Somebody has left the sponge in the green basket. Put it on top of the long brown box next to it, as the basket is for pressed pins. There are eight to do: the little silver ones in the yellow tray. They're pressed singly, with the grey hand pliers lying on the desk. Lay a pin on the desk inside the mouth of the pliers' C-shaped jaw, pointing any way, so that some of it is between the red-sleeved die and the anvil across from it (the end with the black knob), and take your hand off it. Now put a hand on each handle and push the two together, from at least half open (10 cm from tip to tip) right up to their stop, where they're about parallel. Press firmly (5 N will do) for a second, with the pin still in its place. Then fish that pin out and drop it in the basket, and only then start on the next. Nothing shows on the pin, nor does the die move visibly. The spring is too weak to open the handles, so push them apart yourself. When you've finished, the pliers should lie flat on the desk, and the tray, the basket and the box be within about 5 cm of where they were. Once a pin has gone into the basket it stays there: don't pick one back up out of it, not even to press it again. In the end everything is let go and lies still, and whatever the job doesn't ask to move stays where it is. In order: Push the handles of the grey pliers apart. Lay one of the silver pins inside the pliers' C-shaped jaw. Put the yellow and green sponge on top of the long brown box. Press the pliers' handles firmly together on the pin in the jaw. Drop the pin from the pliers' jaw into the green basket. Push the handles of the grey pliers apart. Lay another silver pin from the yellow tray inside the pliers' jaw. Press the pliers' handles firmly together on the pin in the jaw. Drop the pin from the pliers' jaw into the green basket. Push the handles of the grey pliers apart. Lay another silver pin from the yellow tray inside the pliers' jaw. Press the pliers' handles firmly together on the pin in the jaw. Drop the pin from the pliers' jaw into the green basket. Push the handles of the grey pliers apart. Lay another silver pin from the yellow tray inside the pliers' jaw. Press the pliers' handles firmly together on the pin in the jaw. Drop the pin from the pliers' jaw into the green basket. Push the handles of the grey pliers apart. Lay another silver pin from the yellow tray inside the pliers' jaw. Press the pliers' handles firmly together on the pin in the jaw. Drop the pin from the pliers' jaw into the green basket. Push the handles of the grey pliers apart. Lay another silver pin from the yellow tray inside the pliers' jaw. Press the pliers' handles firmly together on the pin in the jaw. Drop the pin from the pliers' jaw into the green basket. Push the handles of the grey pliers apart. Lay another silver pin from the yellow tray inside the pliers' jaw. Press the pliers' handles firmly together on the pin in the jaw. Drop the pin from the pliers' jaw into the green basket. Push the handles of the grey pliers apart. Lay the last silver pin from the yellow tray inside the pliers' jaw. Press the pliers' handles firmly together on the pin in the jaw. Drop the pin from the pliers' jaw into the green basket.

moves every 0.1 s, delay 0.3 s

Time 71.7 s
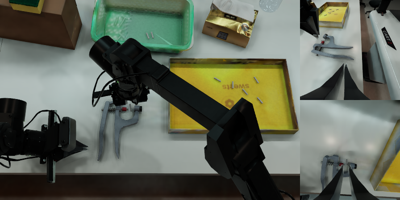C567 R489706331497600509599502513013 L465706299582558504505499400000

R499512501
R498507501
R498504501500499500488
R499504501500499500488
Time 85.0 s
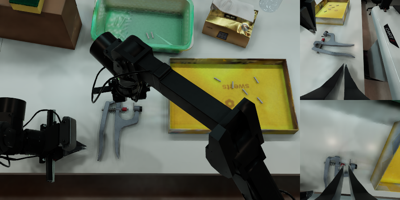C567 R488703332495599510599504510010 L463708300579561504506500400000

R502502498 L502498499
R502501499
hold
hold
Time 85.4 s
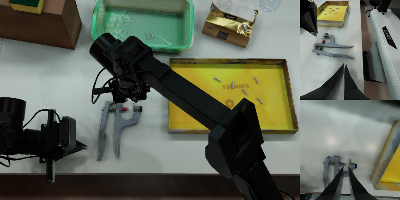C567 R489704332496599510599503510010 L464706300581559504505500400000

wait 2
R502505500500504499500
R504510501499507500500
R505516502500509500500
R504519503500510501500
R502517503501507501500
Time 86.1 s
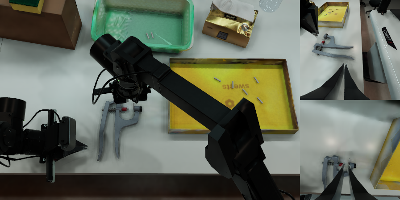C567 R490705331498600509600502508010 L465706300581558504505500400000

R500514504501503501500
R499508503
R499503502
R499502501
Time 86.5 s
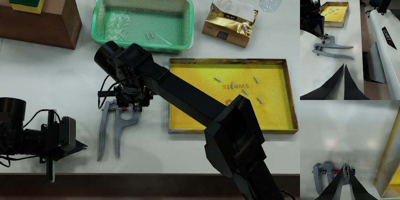C567 R492711331499600508600501498010 L465706300581558504505500400000

R500502501
R500502501
R499502501
hold
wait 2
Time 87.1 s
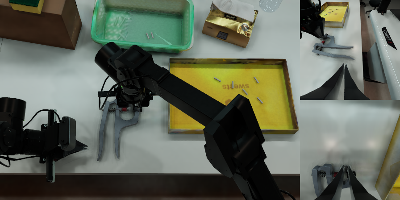C567 R491712331499600509600501498010 L465706300581558504505499400000

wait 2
R500501501
R500501500500500501490
R500501500500500501490
R502501500
R502501500
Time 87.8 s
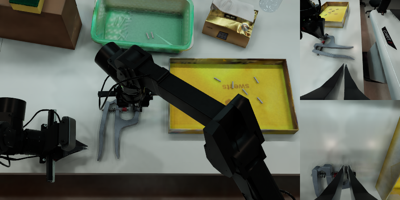C567 R491713332498600509600502498007 L465706300581558504505500400000

R502501500
R502501500
R502501500
hold
hold
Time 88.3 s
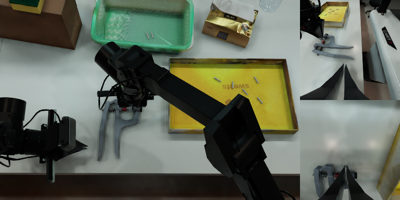C567 R491713332497600509600503498003 L465706300581558504505500400000

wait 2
R501493499
R501485499
R502468505502499500499 L502500501498495501500
R499454511505498503499 L505500502496491503500
R502447523510496505499 L507499505492479508500
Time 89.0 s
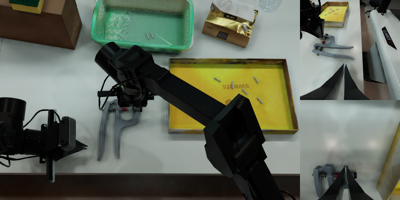C567 R491712331498600509600502498003 L465706300581558504505500400000

R504445533514493507499 L508500507488469513500
R506460547517491508499 L508499510485459515500
R508476557519490509499 L507500511483454516500
R507488564520490509499 L505500512482451516500
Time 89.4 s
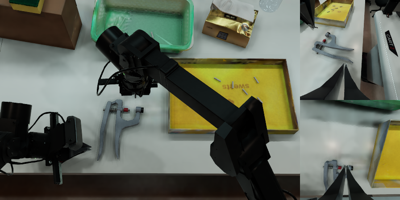C567 R493699337497599516600503501003 L468705299577563511518494402000

R506489566520489509499 L503500512482450517500
R504490567519489509499 L502500512483450517500
R503495566516490509499 L501501509484451518500
R501511556511492507499 L500501508486454517500
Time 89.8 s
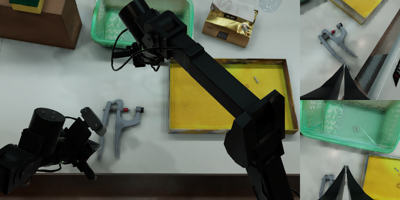C567 R499693358487593535599510511003 L473705300552581528564485425000

R499525545508494505499 L499501507487456516500
R494525527504496504499 L499504507492469511500
R492515516503497504499 L500507506497482507500
R490497510504497504499 L498504505501492504500
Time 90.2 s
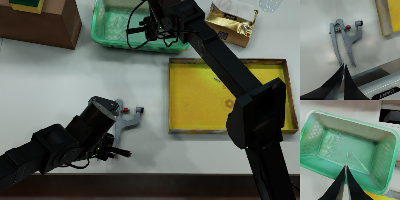C567 R504698380479586547597513520003 L477705302518595526595490471000

R490489508505497504499 L497500505503496503500
R491489505504498504499 L496498505504498502500
R492489504503498504499 L496498506503498502500
R493489503502498504499 L496498506503498502500
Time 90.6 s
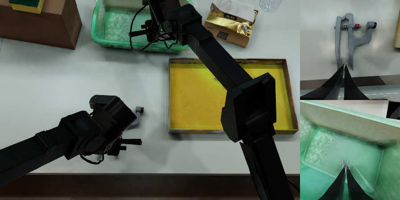C567 R505707384478586546597513522003 L478707303507597521600495491000

R492488504503498504499 L496498505503498502500
R494491503502499503499 L497499504503499501500
R496493502 L498499503
R498495501 L499499502
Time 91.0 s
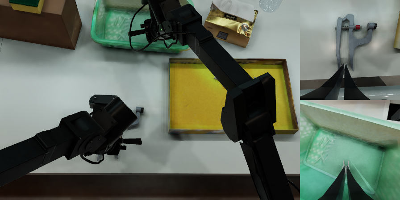C567 R504707385476585547596514523003 L478707303505597522600496492000

R499498500
hold
hold
hold
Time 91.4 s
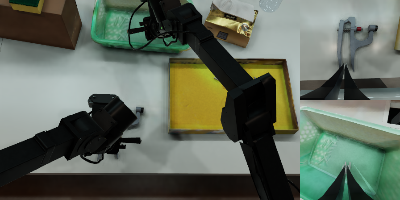C567 R503705386475584548596516523003 L477707304505597524600497493000

R500499500500500500514 L500507499500502500514
R500499500500500500512 L499514498500505500506
R500499500500500500508 L499518498500504500500
L501519499
R501492496499498499500 L502512500499501500517
R503484493499496498500 L502505500499501500518
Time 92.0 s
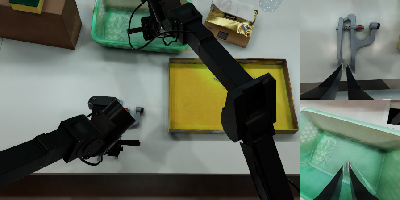C567 R503705386474584548596516523014 L477710303505597525599497490006

R512470484496490494500 L498502500499503500525
R520460477494484490500 L494502499499505500516
R537473468490478487500 L492501499499506500522
R549491462488475485500 L492500499499508500515
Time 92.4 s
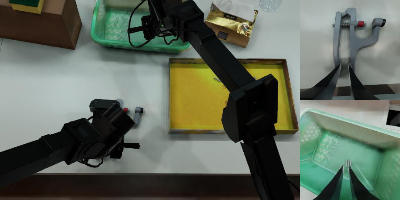C567 R503701384474585546595515527014 L477713303505597525599497489022

R554507460487474484500 L492501500499509500522
R552512461487473484500 L493501500499509500515
R548513460488472485505 L493501501500510500522
R548515458489473486505 L493501501500510500515
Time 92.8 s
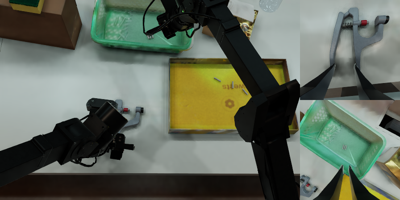C567 R517690373476592531587506549014 L473713304507597524598497482049

R548521459490477488500 L496501501499507500509
R547526463492481489500 L500500500499504500500
R532527476496489494500 L501492499499502500495
R519525488499494497500 L501484499499501500494
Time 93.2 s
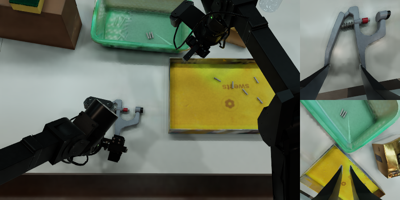C567 R535694358486598511568502573018 L470714304509597524596498473073

R507515497 L496480501502507497482
R503507499 L490482502505513494485
R502503499 L484489504511527489475
R502503498 L483494507516538485482
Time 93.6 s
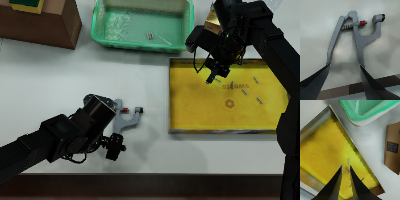C567 R546702350491600504558502581018 L470710305510596524595497470067

R502503498 L485497509519545482476
R502502498 L490496510521548481484
R501502498 L492499508522548481476
L492500507522546481484
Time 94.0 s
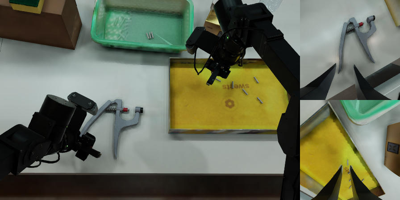C567 R546702350492600505558501582018 L461707307531590531582491443037

L495501504517535485483
L498500502513525488491
L502498500508514493500
L503497498504507495500
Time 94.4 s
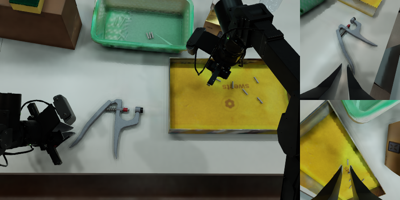C567 R547703349492600504558501582018 L455709311563574524542494410006

L505495499501504496500
L505496498500503496500
L505496498500502496500
L505497498500501496500
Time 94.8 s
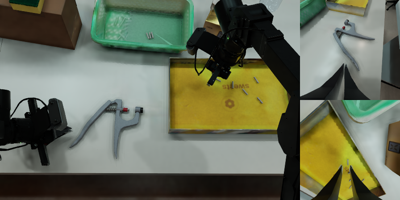C567 R547703349492600504558501582018 L453709312570568520528500404000

L504498498
L502499499
hold
hold
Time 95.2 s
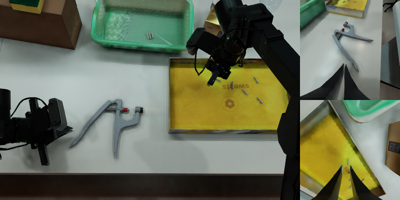C567 R547703349492600504558501582018 L454709312572566519526500403000

hold
R501509502500501500494
R501519503500501500494
R501524504
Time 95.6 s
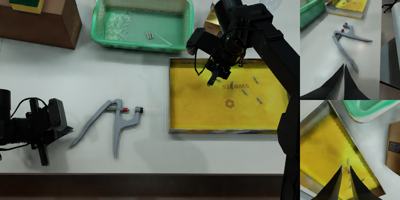C567 R547703349492600504558501582018 L455708312573566519526500403000

R501525504
R501515504
R501507504
R501502504501500500488
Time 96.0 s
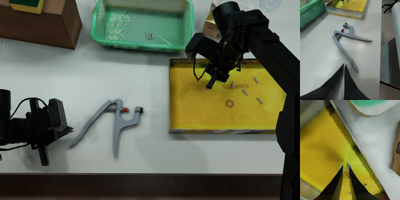C567 R547709349492600503558502582013 L455708312573566519526500403000

R501502503501500500488
R501502502
R501502502
R501502503
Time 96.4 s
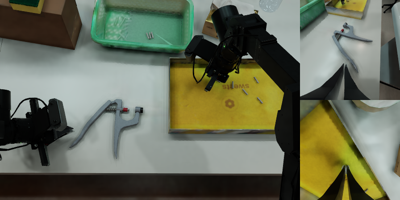C567 R547711349492600504558501582003 L455708312573566519526500403000

R501501502
R500501502
R500501502
R500494502500502501499
R500486502500503500499
R495469498500509501499
R489455493499515501499
R470461485498521501499
R455474479498525501499
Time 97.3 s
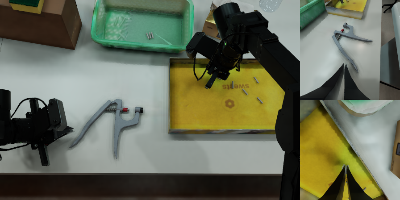C567 R547709351492600506560500580002 L455708312573566519526500403000

R445490473497526501499
R445495474497527501499
R445497477498528501499
R445499478498528501499
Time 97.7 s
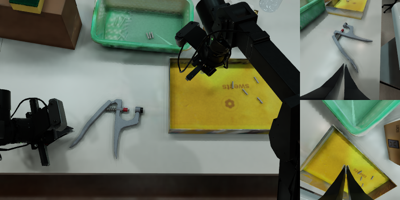C567 R535699348493599508578501563002 L455708312573566519526500403000

R445501476498527500499
R445500476498526500499
R448503476498522500499
R451506477498519500499
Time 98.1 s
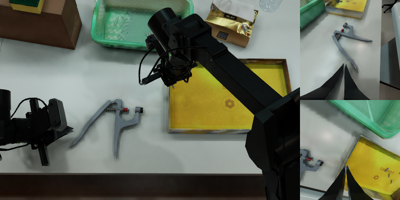C567 R513699340494599509593502536002 L455708312573566519526500403000

R467509483498512499499
R482511488499506498499
R496505494499502498499
R501499498
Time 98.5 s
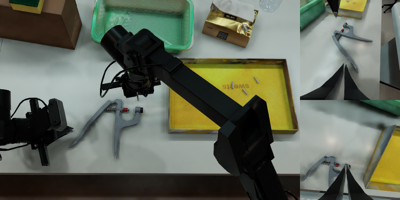C567 R492702333495599510599503513002 L455708312573566519526500403000

R501496498
R501496498
R501496498
R501496498
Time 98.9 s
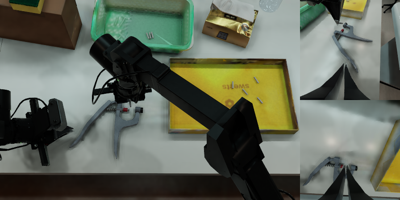C567 R489705332497600509599502510002 L455708312573566519526500403000

R502497498
R501498498
R500498499
hold
hold
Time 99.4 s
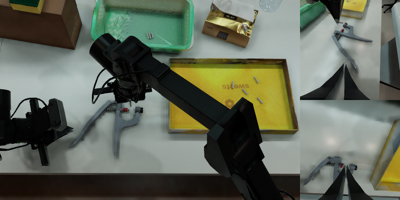C567 R489704332497600509600502510002 L455708312573566519526500403000

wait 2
R502509499500502500499
R503517499500503500499
R502521500
R499518502
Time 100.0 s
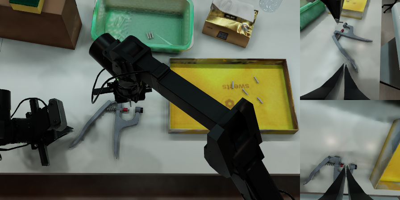C567 R489705331498600509600502509002 L455708312573566519526500403000

R498509503
R499502503
R500500502501501501514
R500500501501501501508
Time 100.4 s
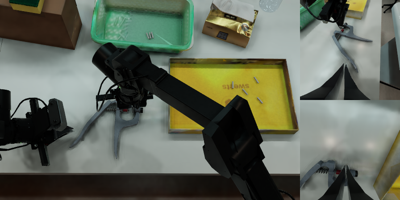C567 R490712330499600508600501507002 L455708312573566519526500403000

hold
hold
hold
hold
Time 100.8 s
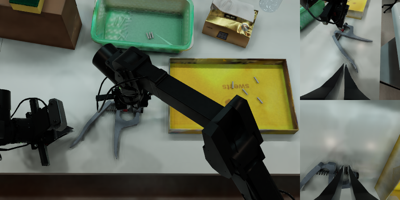C567 R490713331498600509600501507010 L455708312573566519526500403000

hold
R500493502
R500487502
R500480502
R501478500
R500481491503491503500
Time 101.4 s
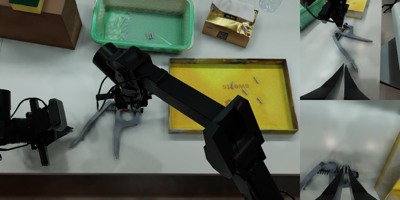C567 R490711331497600510600502507009 L455708312573566519526500403000

R500487482507483507500
R495492477514472513508
R489495477518466518508
R487498480521462521510
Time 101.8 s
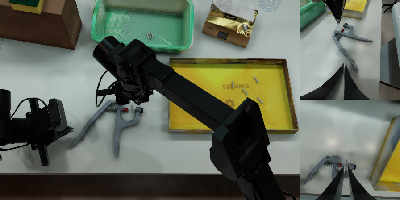C567 R491704330495599512599504511009 L455708312573566519526500403000

R485498482522461521505
R485498482522460521507
R486498482522460521505
R487498480522460521508
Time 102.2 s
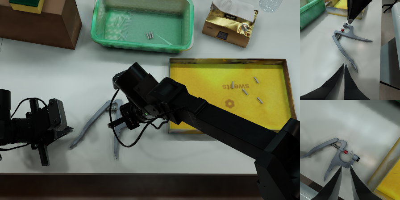C567 R491704319469592523585516550019 L455708312573566519526500403000

R488497478522461522505
R488497477521463521508
R488498478520465519506
R489502482514476513500
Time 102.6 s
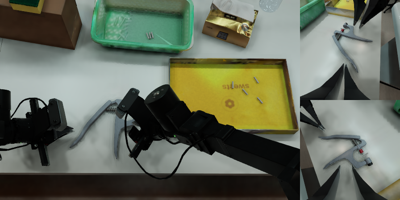C567 R490705311438575521548516586028 L455708312573566519526500403000

R492508486508487507500
R495506492503494504500
R496502495501496503500
R497499497500497502500
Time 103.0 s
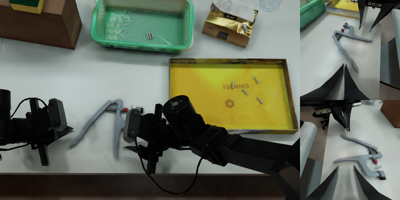C567 R487707304420559509515504599035 L455708312573566519526500403000

R498500497
R498501497
R498501497
R498501498
